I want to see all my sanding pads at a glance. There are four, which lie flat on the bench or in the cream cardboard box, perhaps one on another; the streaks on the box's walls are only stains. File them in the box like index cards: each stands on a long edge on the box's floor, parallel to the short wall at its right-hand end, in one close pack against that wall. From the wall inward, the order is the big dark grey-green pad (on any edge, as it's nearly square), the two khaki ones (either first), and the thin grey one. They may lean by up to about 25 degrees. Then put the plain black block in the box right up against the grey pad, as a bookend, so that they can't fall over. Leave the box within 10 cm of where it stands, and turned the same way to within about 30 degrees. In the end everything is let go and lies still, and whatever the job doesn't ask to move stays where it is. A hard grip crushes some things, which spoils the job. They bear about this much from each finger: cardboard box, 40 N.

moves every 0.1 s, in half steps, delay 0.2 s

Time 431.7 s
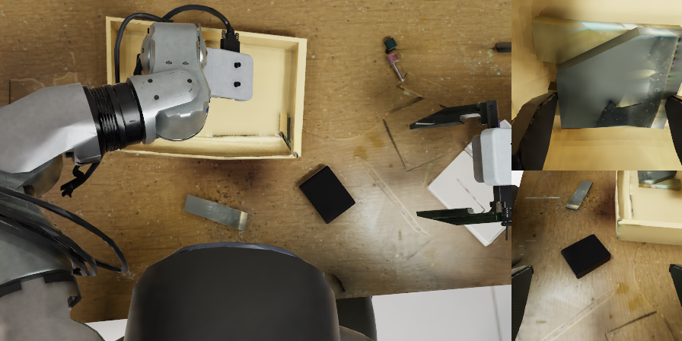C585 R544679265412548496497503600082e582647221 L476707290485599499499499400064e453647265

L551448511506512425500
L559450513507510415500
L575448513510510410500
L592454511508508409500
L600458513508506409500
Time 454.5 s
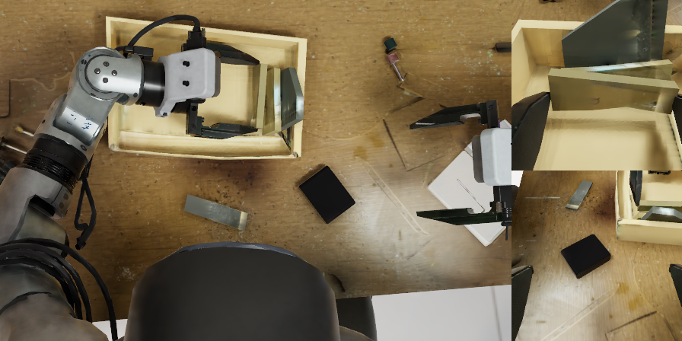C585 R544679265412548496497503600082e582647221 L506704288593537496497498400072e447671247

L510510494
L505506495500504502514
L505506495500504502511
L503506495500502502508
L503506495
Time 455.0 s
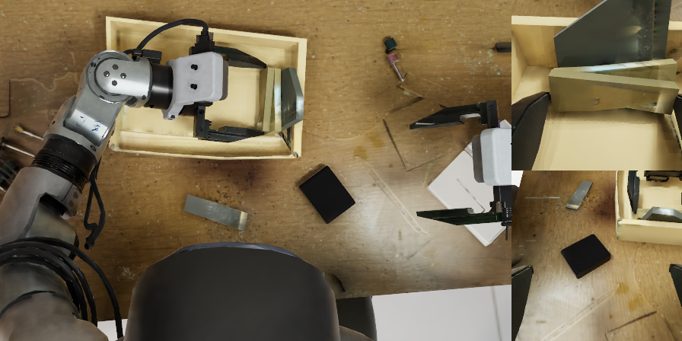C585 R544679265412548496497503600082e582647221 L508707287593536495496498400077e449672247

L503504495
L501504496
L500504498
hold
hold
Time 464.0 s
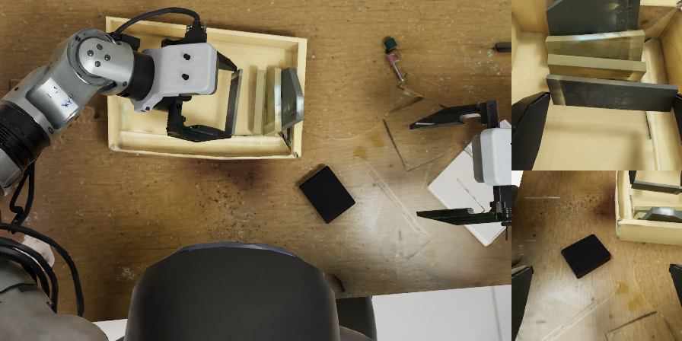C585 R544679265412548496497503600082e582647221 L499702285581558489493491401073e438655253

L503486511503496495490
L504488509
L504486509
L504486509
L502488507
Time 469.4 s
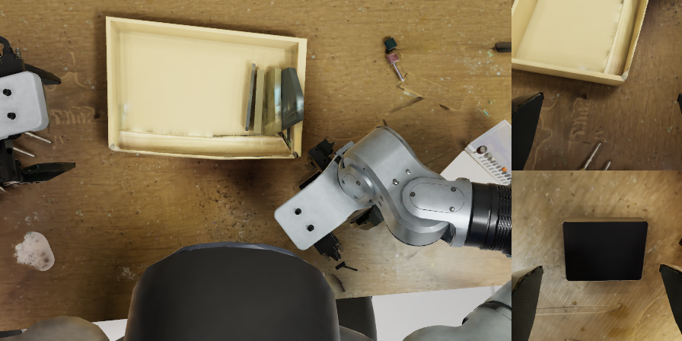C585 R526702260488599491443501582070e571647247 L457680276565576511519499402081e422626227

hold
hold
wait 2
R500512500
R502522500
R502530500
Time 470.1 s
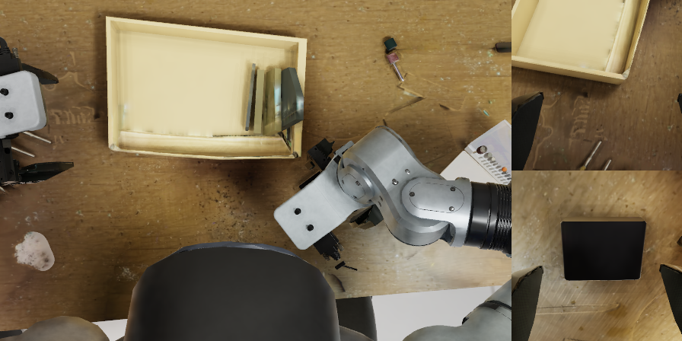C585 R525702260488599491443500582070e571647247 L456680277564576512520499402081e422626227

R502530500
R500528500
R500526500
R500518500500500500474
R500510498500500500474
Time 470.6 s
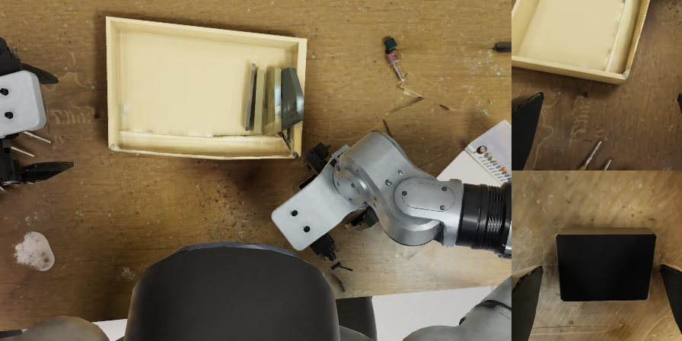C585 R525707259487599491443500582070e570650247 L456680277564576512520499402081e422626227

R502504499500500500485
R502504499500500500489
R502504499500500500489
R502504499500500500489
hold
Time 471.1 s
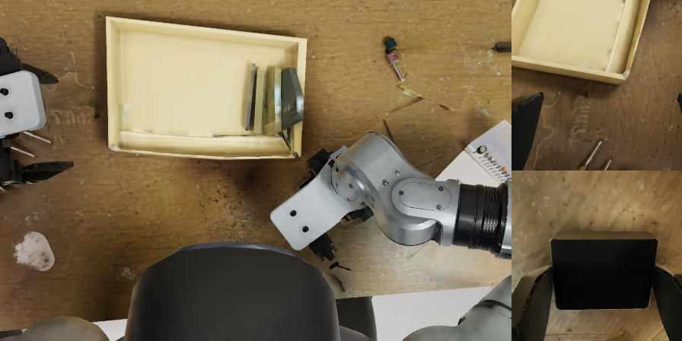C585 R525709259487599491443500582056e570650247 L456680277564576512520499402081e422626227

hold
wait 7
R502486499
R500470498
R498436500500510500490
R495412505500520502490
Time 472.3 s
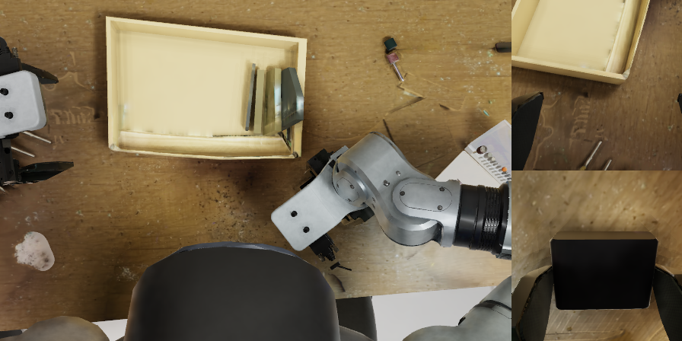C585 R525708259487599491443500582056e570650247 L456680277564576512520499402081e422626227

R489394512498530500490
R483386516496536499490
R465406534496542499490
R451430547496546499490e434454564
R439462563498546500490e420462562
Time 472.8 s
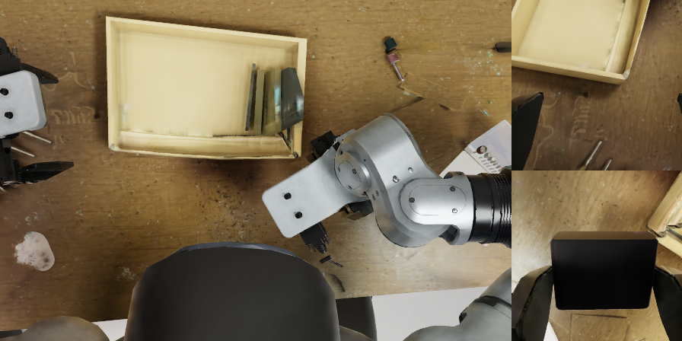C585 R522689262487599493457500590056e567643252 L456680277564576512520499402081e422626227

R440482565499546498490
R433498572496546499490
R428498581500546498490
R427514585502544499490
R431530586504544499490
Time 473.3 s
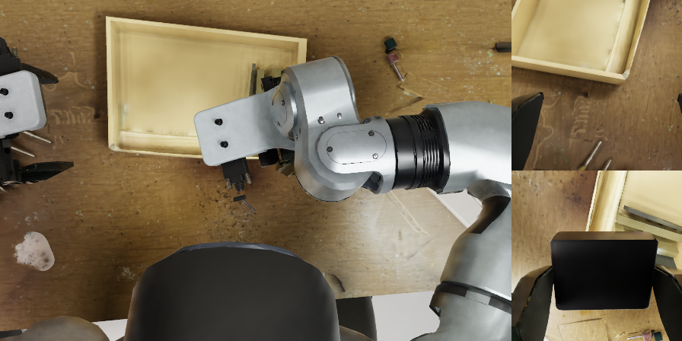C585 R507682275486599496484502599056e550638264 L456680277564576512520499402081e422626227

R448554567506530501490
R466566553508520500490e450530494
R482568532506510501490e471532491
R486566515
R494552509
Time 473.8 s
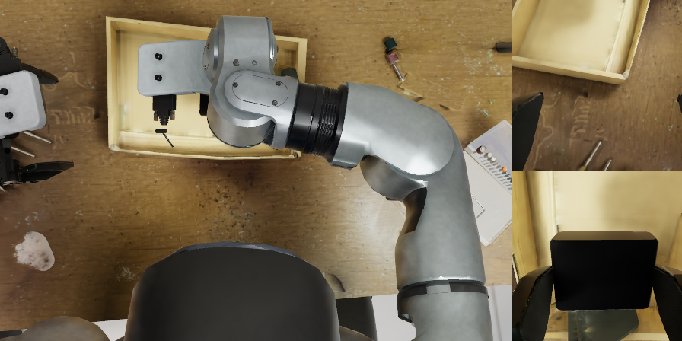C585 R494694287486599501506500600056e533644265 L456680277564576512520499402081e422626227

R492534506
R496512509
R498502508
R498494508
R497494505
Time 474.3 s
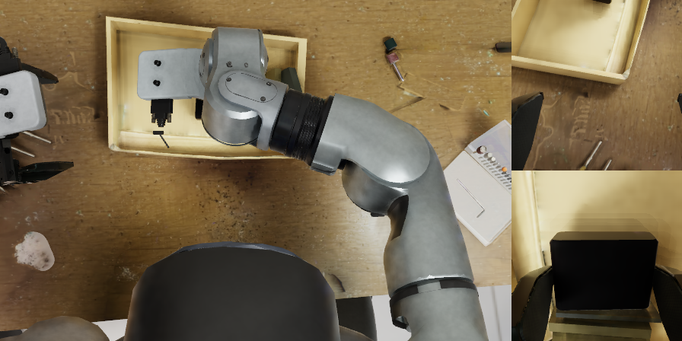C585 R493704288485599500508501600056e530650263 L456680277564576512520499402081e422626227

R497494505
R497494505
R497494505
R497494503
R498496501
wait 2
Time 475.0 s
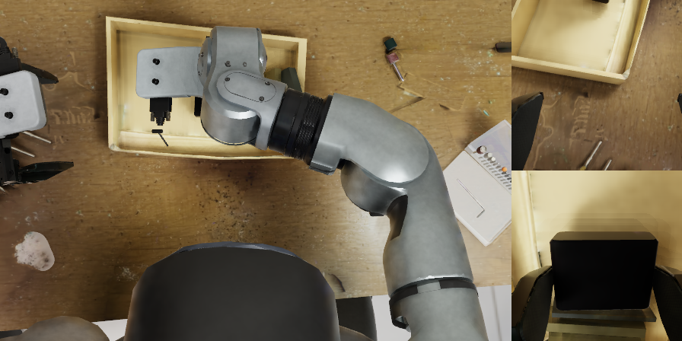C585 R492703288486599501507500600056e530650263 L456680277564576512520499402081e422626227

R504510501
R510520502500502502490
R516526500
R523526500
R525516498
R524506496
R526500496
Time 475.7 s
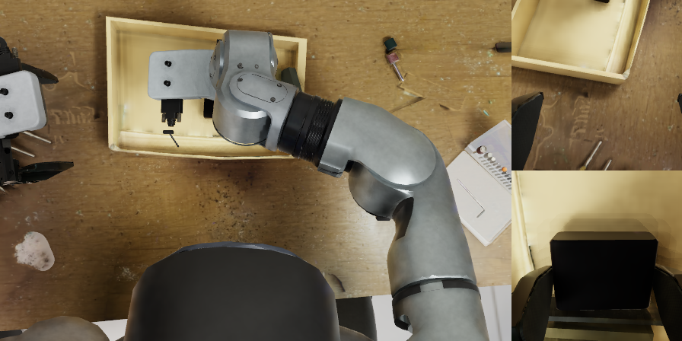C585 R495707288485599501508500600056e533652262 L456680277564576512520499402081e422626227

R528500497
R526502494
R524504494
R522508495
R519512497
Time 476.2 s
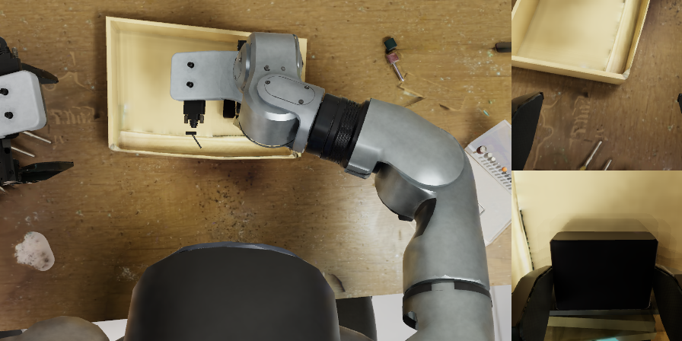C585 R501707288485599502508499600056e538652262 L456680277564576512520499402081e422626227

R511510497
R507506498
R505504497
R505504497
R505504497
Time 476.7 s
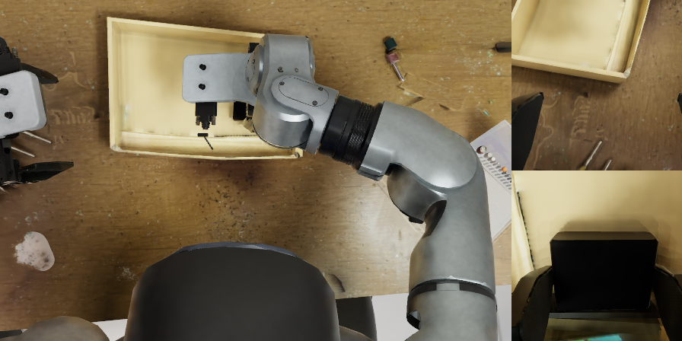C585 R503708288484599502508500600056e541653262 L456680277564576512520499402081e422626227

R502502499
hold
hold
R502502499498502500519
R502502500498502500519
R502502500498502500514
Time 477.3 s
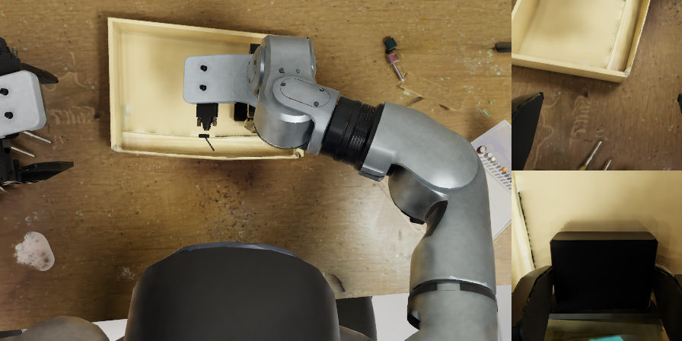C585 R504708288484599502508500600057e541653262 L456680277564576512520499402081e422626227

hold
R497486497
R495472495
R491440494499500504500
R491416494499500506500
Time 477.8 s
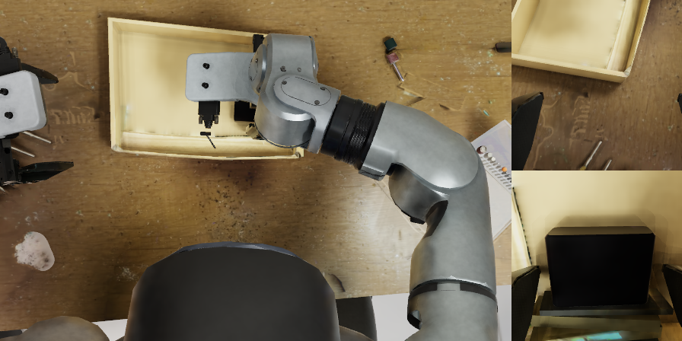C585 R504708288485599502509500600073e542652262 L456680277564576512520499402081e422626227

R496396493499498514508
R501392488499496520508
R529402476503492536506
R555412469507490547500
R578430462508490549500
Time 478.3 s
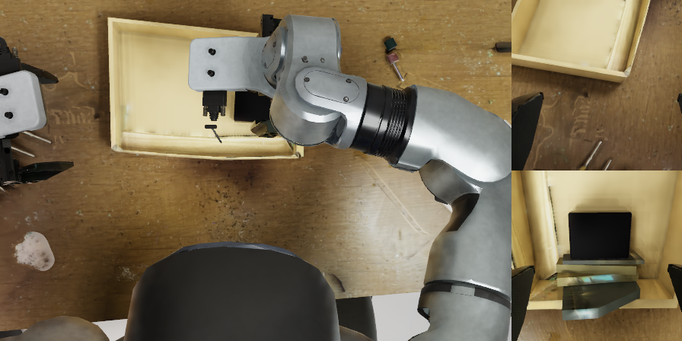C585 R506689287478597502509500600080e549644262 L456680277564576512520499402081e422626227

R575436463512488550500
R573452471510494542500
R564460477510496535500
R545472485506498524500
R539484485502502517500
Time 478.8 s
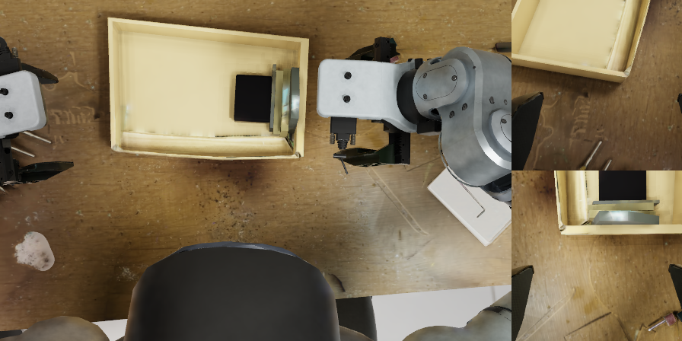C585 R526680279450586503509502600081e574645244 L456680277564576512520499402081e422626227

R520486495502500509500e515482475
R508490500e507482489
R499492504
hold
hold
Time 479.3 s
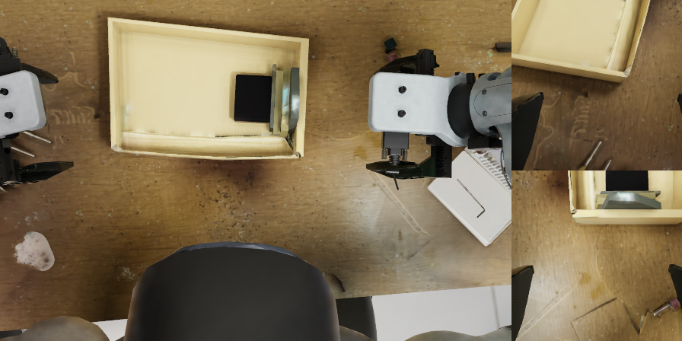C585 R532678276442582504508501600081e580643235 L456680277564576512520499402081e422626227

R504498501
hold
hold
hold
hold
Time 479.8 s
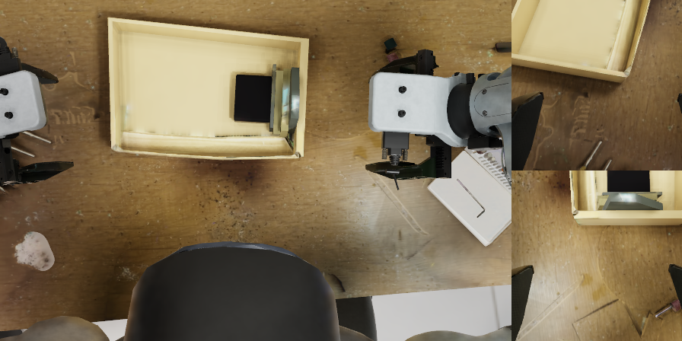C585 R532678276442581504508502600081e580642235 L456680277564576512520499402081e422626227

hold
hold
hold
hold
hold
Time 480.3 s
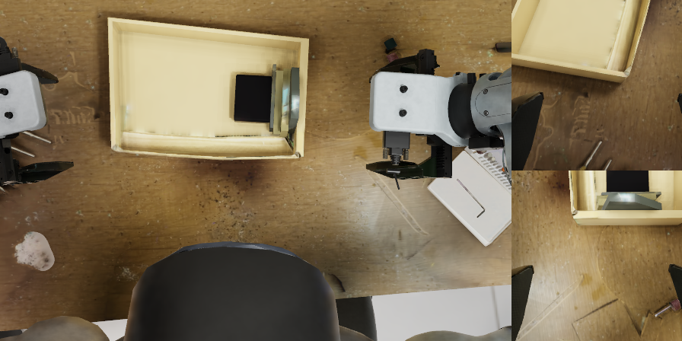C585 R532678276442581504509502600081e580642235 L456680277564576512520499402081e422626227

hold
hold
hold
hold
hold
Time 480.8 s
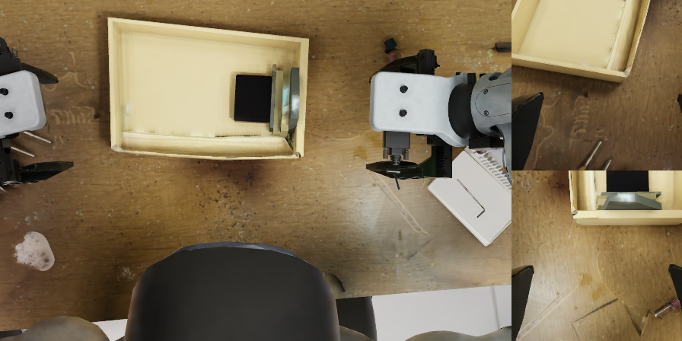C585 R532678276442581504509502600081e580642235 L456680277564576512520499402081e422626227

done
